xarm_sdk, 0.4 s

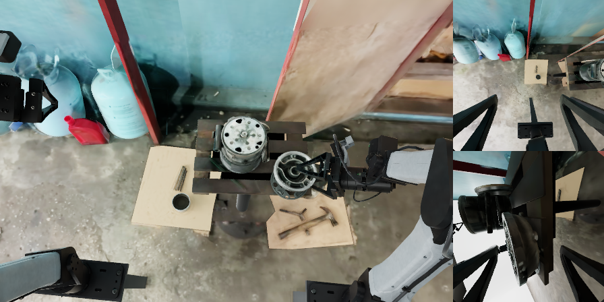R 291 -210 11, 14 89 -44, -6 -44 -90, 97. L 273 351 310, 48 -1 -88, -2 -100 0, 98. Camera 7 -26 760, 41 4 -91, 9 -100 0
right.set_servo_cartesian([291.3, -210.1, 10.8, -116.1, -0.3, -9.1])
right.set_gripper_position(844)
left.set_servo_cartesian([273.1, 351.4, 310.3, 179.9, -28.6, -1.0])
left.set_gripper_position(850)

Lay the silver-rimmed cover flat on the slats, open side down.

right.set_servo_cartesian([289.4, -208.5, -5.4, -116.1, 0.4, -8.9])
right.set_gripper_position(850)
left.set_servo_cartesian([273.1, 351.4, 310.4, 179.9, -28.6, -1.1])
